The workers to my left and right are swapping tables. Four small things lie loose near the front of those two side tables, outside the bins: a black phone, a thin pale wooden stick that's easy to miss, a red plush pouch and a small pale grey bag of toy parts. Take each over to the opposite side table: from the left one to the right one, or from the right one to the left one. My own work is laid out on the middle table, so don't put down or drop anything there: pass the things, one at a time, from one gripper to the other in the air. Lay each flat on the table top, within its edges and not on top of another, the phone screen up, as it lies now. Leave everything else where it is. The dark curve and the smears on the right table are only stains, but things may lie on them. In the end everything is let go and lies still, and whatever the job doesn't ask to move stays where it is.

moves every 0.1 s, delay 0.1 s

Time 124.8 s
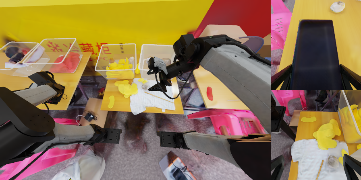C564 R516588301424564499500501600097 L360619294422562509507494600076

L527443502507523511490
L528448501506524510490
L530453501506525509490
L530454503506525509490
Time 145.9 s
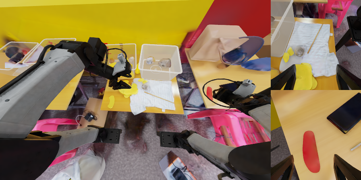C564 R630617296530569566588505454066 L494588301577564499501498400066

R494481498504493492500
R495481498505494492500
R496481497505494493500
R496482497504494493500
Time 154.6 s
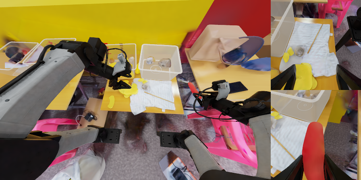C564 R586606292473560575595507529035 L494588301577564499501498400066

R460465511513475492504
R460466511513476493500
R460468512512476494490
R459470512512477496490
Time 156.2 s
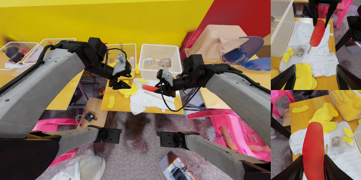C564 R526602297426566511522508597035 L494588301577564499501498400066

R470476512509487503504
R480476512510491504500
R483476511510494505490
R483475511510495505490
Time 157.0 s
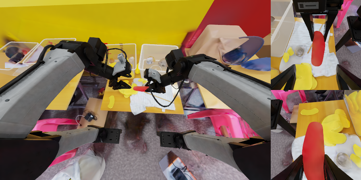C564 R514603298427568497504508600035 L494588301577564499501498400066

R486476511508497506504
R486476510508497506500
R488475510508498506490
R490475510508499506490
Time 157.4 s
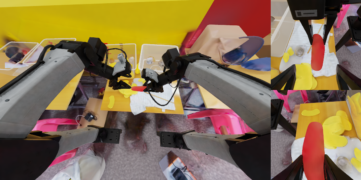C564 R511603299427569495501509600035 L494588301577564499501498400066

R492474510508500506504
R493475510508500506500
R493475510508500506490
R493475510508500506490
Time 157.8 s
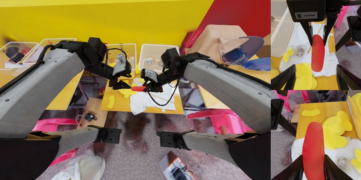C564 R511603299427569495501508600035 L494588301577564499501498400066

R494478507507499506504
R495484503504499505500
R497488500503499504490
R498491500503500503490
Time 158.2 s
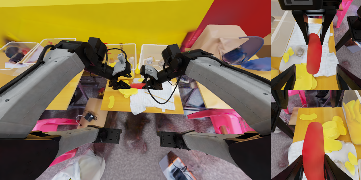C564 R510599301426567498500504600035 L494588301577564499501498400066

R499494500502500502504
R500497499
R501501499499500500490
hold
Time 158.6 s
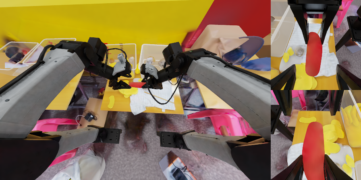C564 R509596301423564499500501600035 L494588301577564499501498400066

hold
R501502500500500499504
hold
R501502500500500499490
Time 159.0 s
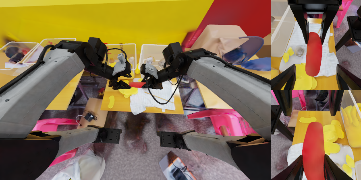C564 R509596301423564499500501600035 L494588301577564499501498400066

hold
hold
R501502500500500499504
hold
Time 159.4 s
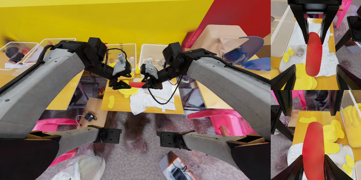C564 R509596301423564499500501600035 L494588301577564499501498400066

R501501500500500499490 L502510501500502500500
L504518502500504500500
L504519501499504500500
R500501501500500500504 L506521499499505500500
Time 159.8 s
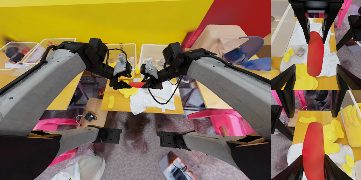C564 R509596301424565499500501600035 L494590302577564499500498400066

L508519499500505500500
R500500500500500500490 L509518498500506500500
L508515496499505500500
L509512496500504500500
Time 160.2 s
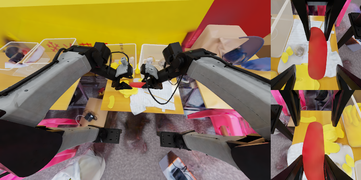C564 R509597302424565499500501600035 L495595303576565497498498400066

R500500500500500500504 L510509495500504500500
L512509494499504500500
R500500500500500500490 L512510495499503500500
L511511495498502500500
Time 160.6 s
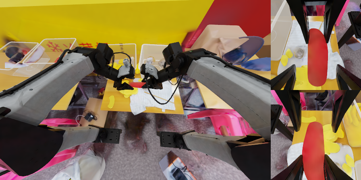C564 R509597302424565499500501600035 L497596303576564496495500400066

L509510495497501501500
R500500500500500500504 L506509495497501501500
R500500500500500500490 L504508496497501501500
R500500500500500500493 L503508496
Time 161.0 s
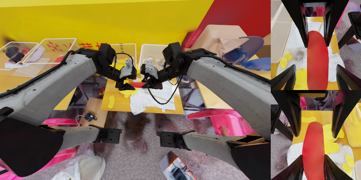C564 R509597302424565499500501600035 L499597303577564495494500400066

R500500500500500500493 L503508496
R500500500500500500493 L503507496
L503506497
L501504498499501501461
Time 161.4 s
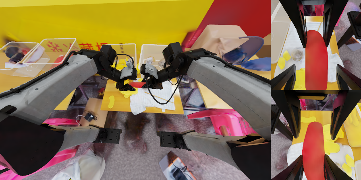C564 R509597302424565499500501600035 L500598302576564494493499400066

L501502499500500500461
L500501499500500500483
L500500499500500500495
L499500499500500500495
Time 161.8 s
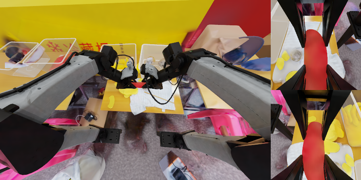C564 R509597302424565500500501600035 L500599302576564493493498400033

L500500499500500500495
L500500499500500500505
L499500500
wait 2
R499500500499500501523
R499500500499500501523
R500500500499500500514
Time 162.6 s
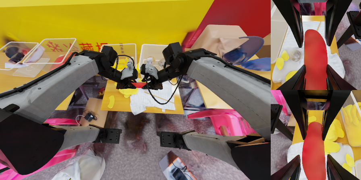C564 R509597301424565499500501600050 L500599302576565493493498400033

hold
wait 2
R507492501 L493499500
R515484500 L486500500
R521478503 L474500501501499499500
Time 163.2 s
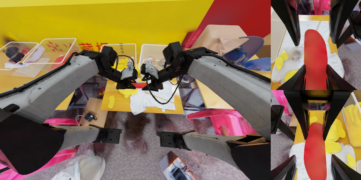C564 R510595300424565497500504600058 L499599301576565493493497400033

R524476506504499501500 L466500502503498499500
R524478505504499501500 L462499500504495498500
R525480505504498501500 L461498498505493498500
R525481505504498501500 L461495496506490498500
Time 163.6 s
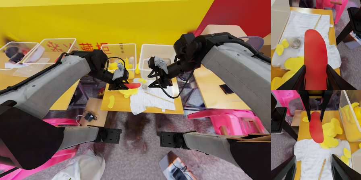C564 R518586300424565498501505600058 L487601301575566496500493400033

R526481506505498501500 L461492496507488498500
R522485505505498501500 L461493496505487498500
R519487505505498501500 L461495496504486498500
R513493504504498500500 L461496497504486498500
